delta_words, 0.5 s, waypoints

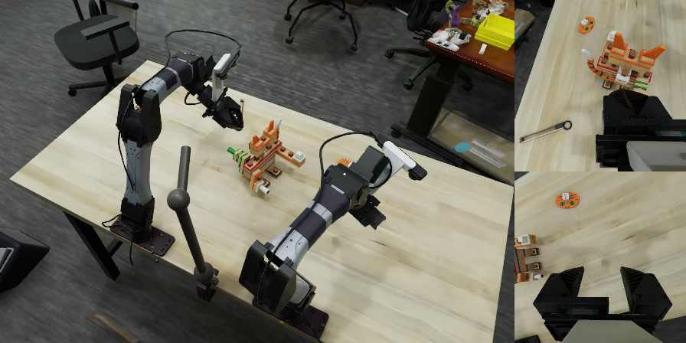R 261 855 586, 29 86 42, 66 14 -74, 77. L -51 876 902, 73 62 -29, -37 0 -93, 0. Camera 1064, 0 78 63, 100 0 0

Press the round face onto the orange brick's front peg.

R right 0 tipaway 0 open 1 L right 20 up 7 near 22 tipnear 2 cw 4 tipright 5
